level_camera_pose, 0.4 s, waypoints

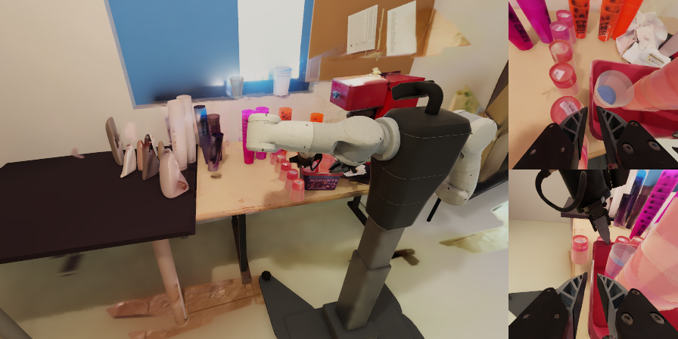R 377 657 1005, -85 53 3, -4 -12 99, 15. L 240 662 1038, 7 84 53, 99 -11 5, 15. Camera 788, 0 54 84, 100 0 0
R594664501415553503496488599015 L560665510507584553599489505015

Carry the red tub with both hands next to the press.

R596654499415553503496487599016 L559654509507583555599488505016
